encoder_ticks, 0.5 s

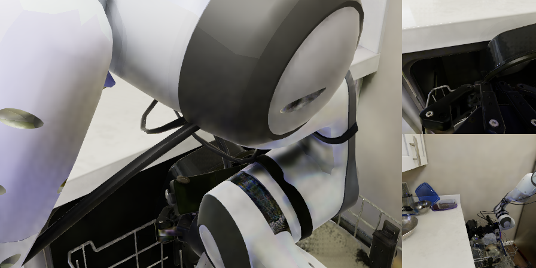R joints -9 36 20 -128 102 124 20, 507 302 -65, 21 92 -32, 97 -25 -8, 5. Camera 52 -270 568, 54 61 -57, 75 -66 0
1946,2457,2277,595,3211,3458,2275,5

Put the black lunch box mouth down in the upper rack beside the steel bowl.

1965,2476,2281,611,3223,3492,2315,0
